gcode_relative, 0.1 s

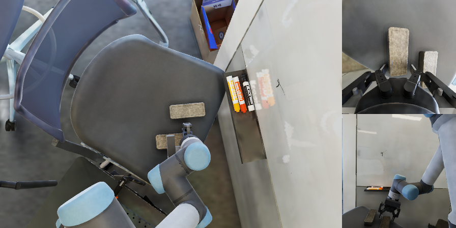R 467 46 -15, 14 21 -97, 73 64 25, 70. Camera 349 25 1410, 11 8 -99, 60 -80 0

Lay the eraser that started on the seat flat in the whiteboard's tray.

G91 G1 X0.5 Y-0.7 Z4.4 A0.0 B0.0 C0.0 S70.2
